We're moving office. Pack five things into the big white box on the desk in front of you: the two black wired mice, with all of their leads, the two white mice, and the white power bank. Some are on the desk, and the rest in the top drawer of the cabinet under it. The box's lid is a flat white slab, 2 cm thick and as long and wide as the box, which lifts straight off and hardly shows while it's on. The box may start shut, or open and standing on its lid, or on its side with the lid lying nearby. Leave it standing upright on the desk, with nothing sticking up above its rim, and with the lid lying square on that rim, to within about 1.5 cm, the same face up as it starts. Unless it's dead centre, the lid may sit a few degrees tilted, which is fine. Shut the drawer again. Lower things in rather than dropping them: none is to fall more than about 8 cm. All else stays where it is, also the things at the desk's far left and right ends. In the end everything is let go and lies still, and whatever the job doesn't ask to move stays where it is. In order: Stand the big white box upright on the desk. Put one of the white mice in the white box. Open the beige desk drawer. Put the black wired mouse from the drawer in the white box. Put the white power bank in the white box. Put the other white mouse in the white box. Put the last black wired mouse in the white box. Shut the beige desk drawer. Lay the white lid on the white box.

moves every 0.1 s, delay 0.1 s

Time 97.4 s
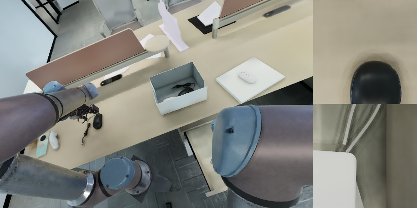C555 R541732276508585448522448418000 L348675355500600500403500476081

R497493514517504515500
R497495514516504514540
R498496513515503513540
R498496512514503512540
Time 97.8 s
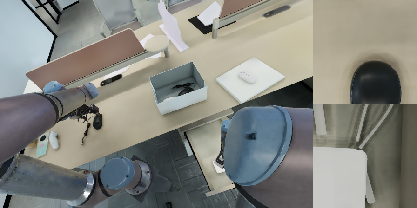C555 R540730279496592461525463411000 L348675355500600500403500476081

R498496511513502511540
R499496510512502510540
R499497510511502509540
R499497509510502508540
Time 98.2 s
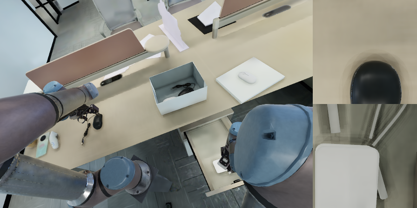C555 R539730282487595471526475407041 L348675355500600500403500476081

R499497508509502507540
R499498507508502507532
R500498507507502506515
R500498506506501505508
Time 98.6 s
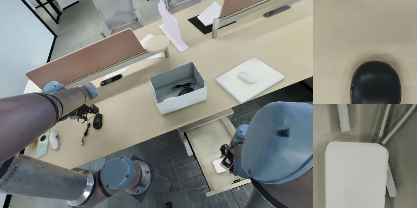C555 R538729283480595478526483405080 L348675355500600500403500476081

R500498506506501505507
R500498505506501504500
R500498505506501504500
R500498505506501504500
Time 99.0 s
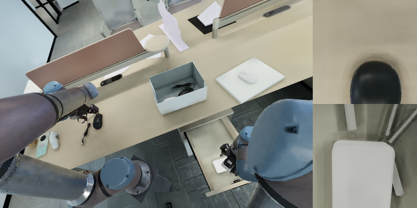C555 R538729285476596483526489404087 L348675355500600500403500476081

R500498505505501505500
R500498505505501505500
R500498505505501505500
R500498505506502505500
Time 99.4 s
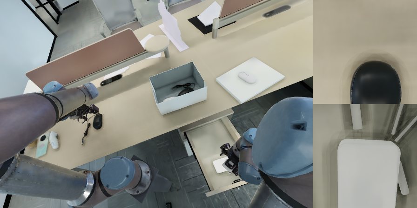C555 R538728286472595487526494403087 L348675355500600500403500476081

R500499505506502505500
R500499504504501504500
R501499503503501502500
R501500502
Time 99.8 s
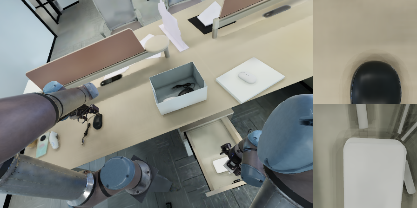C555 R537728287469595491525499403087 L348675355500600500403500476081

hold
hold
hold
hold
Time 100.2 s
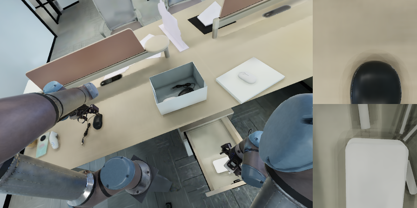C555 R538728287469595492524500403087 L348675355500600500403500476081

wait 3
R500504499
R501509498
R501513497
R502516497500501500500
R501518497
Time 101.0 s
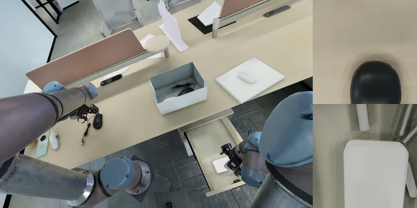C555 R538730287469595492524500403087 L348675355500600500403500476081

R501519497
R501519498
R501519499
R501520500
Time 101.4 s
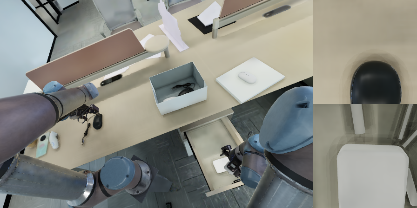C555 R538735286468595492523500403087 L348675355500600500403500476081

R501520500
R500520501
R500519501
R500514501
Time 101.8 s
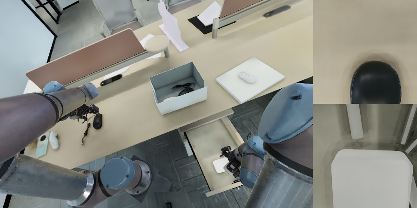C555 R538740286468595492523500403087 L348675355500600500403500476081

R500510501500501500460
R500505501500501500460
R500503501500501500460
hold
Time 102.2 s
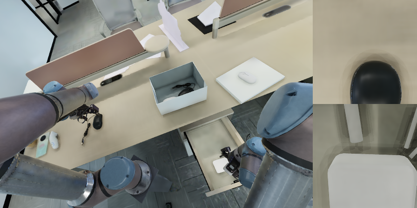C555 R538742286468595492523500403070 L348675355500600500403500476081

R500501500500500500460
R500500500500500500460
R500500500500500500460
R500500500500500500460
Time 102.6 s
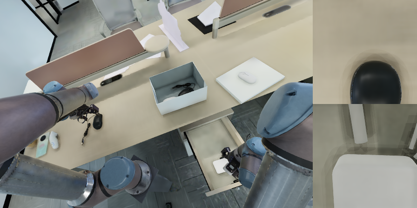C555 R538742286468595493522500403068 L348675355500600500403500476081

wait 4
R500496500
R500491500
R500486500
R500482500
R500480500
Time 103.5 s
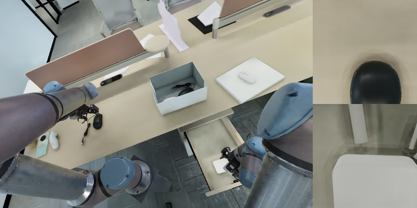C555 R538740286468595493522500403068 L348675355500600500403500476081

R500480500
R500480500
R500480500
R500484500
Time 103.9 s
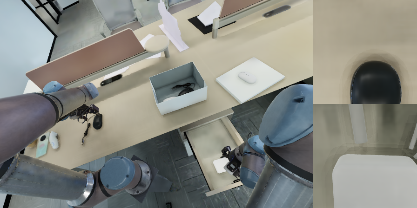C555 R538735286468595493522500403068 L348675355500600500403500476081

R500489500
R500493500
R500496500
R500498500
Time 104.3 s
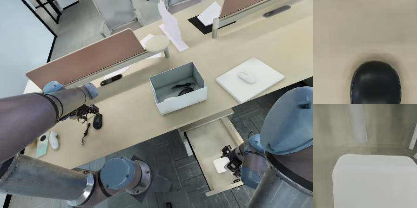C555 R538733286468595493522500403068 L348675355500600500403500476081

hold
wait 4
R501497501
R503490505
R505479510
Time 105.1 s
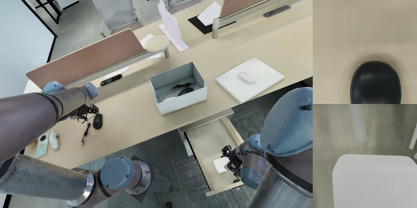C555 R538732286468595493522500403068 L348675355500600500403500476081

R508464515
R510449520
R511433522
R510419521
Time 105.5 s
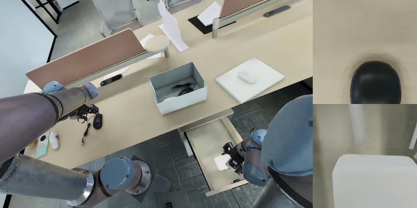C555 R540723290468595493522500403068 L348675355500600500403500476081

R508407517
R505398511
R501392503
R497391494
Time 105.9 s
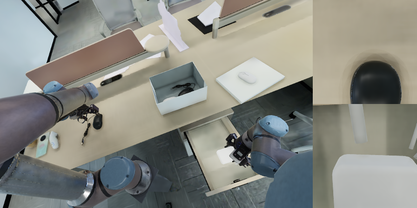C555 R542701293468595493522500403068 L348675355500600500403500476081

R493394487
R491401481
R489413478
R489428478
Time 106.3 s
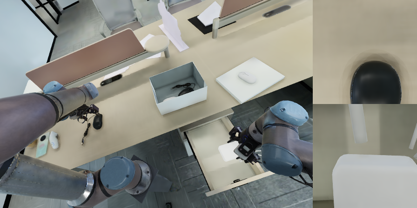C555 R541676290468595493522500403068 L348675355500600500403500476081

R491447482
R494466488
R496480493
R498490497
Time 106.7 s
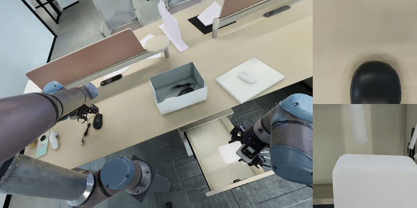C555 R538664286468595493522500403068 L348675355500600500403500476081

R499495499
R500497500
hold
hold
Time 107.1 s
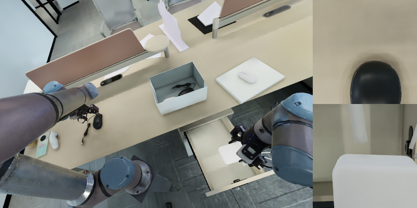C555 R538663286468595493522500403068 L348675355500600500403500476081

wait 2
R500499504
R500495515501499500490
R499489533502499499490
R497481555503499499490
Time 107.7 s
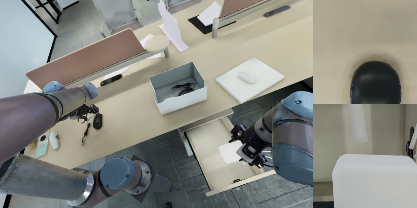C555 R538662288469595493523500403068 L348675355500600500403500476081

R493475578505500498490
R486470600506500498490
R476468618507500498490
R478475596506500499490
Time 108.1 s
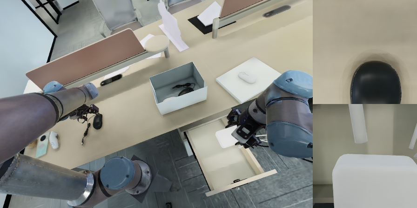C555 R537655307470595497523504403068 L348675355500600500403500476081

R467476606506500500490
R454479614507500500490
R460484592506500501490
R445486603507500501490
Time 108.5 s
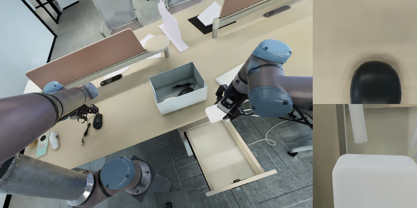C555 R529649334471596502523509403068 L348675355500600500403500476081

R430489609507500502490
R441492587506500502490
R426495593506499502490
R413498592507499503490
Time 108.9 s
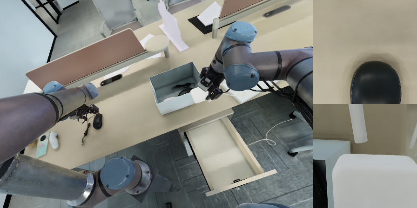C555 R515646357470595507523515404068 L348675355500600500403500476081

R428500572505499503490
R417503573505499504490
R411506568505499504490
R405508565505499505490
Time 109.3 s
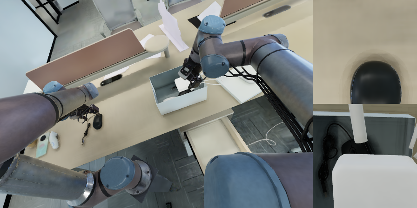C555 R496646376467594512523520405068 L348675355500600500403500476081

R405510557505499505490
R416510546504499504490
R435509532503500503490
R457506520
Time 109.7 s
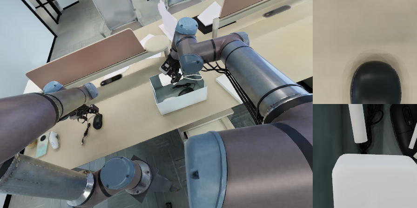C555 R475648390464592515523525406068 L348675355500600500403500476081

R475504511
R486503505
R493502502
R496502501
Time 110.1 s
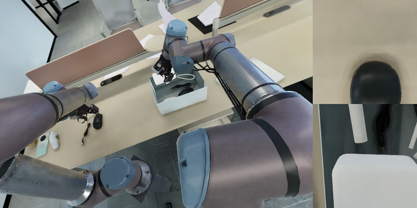C555 R469648392463592516523526406068 L348675355500600500403500476081

R498502500
hold
hold
hold
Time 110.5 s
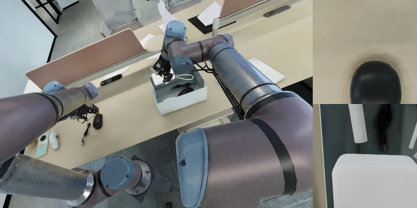C555 R468649392463591516523526406068 L348675355500600500403500476081

hold
R501506500
R501511500
R501516500
R501520500
R501522500
R501523500
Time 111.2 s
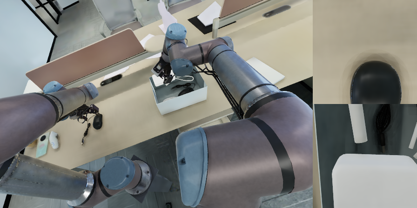C555 R468653392463591516523526406068 L348675355500600500403500476081

R501524500
R501525500
R501525500
R501524500
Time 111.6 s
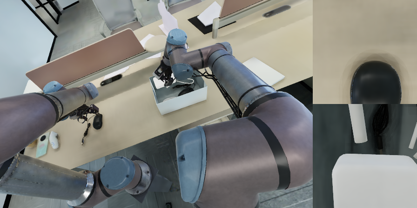C555 R468658392463591516523526406068 L348675355500600500403500476081

R501523501
R501523501
R501523501
R501524500
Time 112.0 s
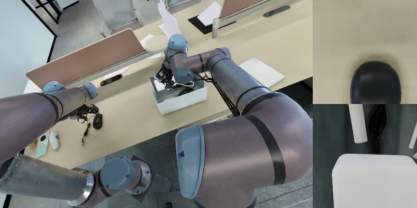C555 R468664392463591516523526406068 L348675355500600500403500476081

R501524500
R501523500
R501523500
R501523500
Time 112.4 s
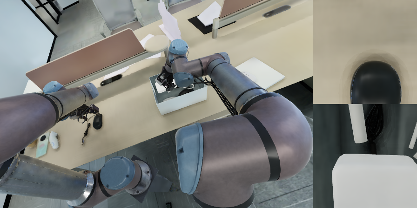C555 R468670392463591516523526406068 L348675355500600500403500476081

R501523500
R501524501
R501523501
R501522501
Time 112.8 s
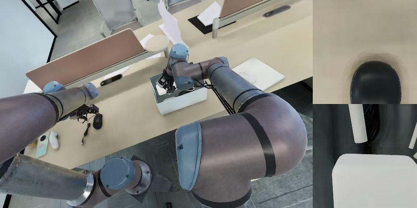C555 R468675392463591516523526406068 L348675355500600500403500476081

R501516500500500500514
R501511500500500500511
R501506500500500500511
R501503500500500500511
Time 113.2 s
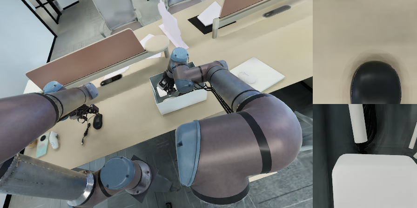C555 R468679392463591516523526406072 L348675355500600500403500476081

R501502500500500500507
hold
hold
hold
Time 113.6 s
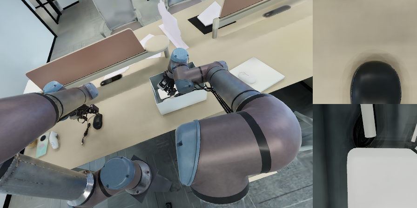C555 R469679392463591516523526406079 L348675355500600500403500476081

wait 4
R500493500
R500488500
R500482500
R500476501
R500473502
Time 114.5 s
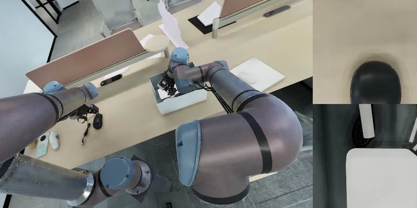C555 R469677392463592516523525406079 L348675355500600500403500476081

R500473501
R500472501
R499472501
R499472501
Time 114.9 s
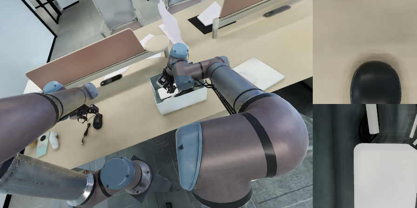C555 R469672392463592515523525406079 L348675355500600500403500476081

R499472501
R500472501
R500472501
R500472501
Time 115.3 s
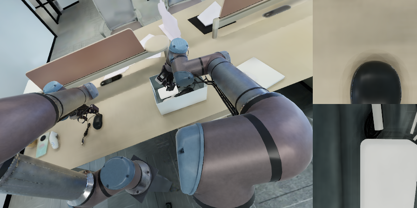C555 R469666392463592516523525406079 L348675355500600500403500476081

R500472501
R500472501
R499472501
R499472501
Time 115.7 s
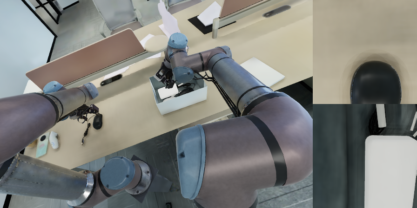C555 R469660392463592515523525406079 L348675355500600500403500476081

R499472501
R499472501
R500472501
R500472500
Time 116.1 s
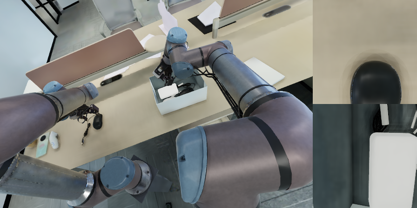C555 R469654392463592516523525406079 L348675355500600500403500476081

R500473500
R500473500
R499473501
R499473501501500500508
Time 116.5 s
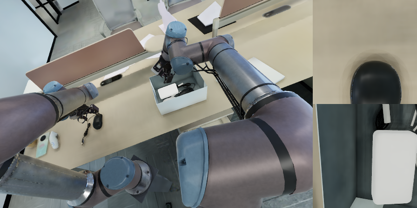C555 R469648392463592515523525406079 L348675355500600500403500476081

R499473501501500500508
R500473500500500500508
R500473500500500500508
R500478500
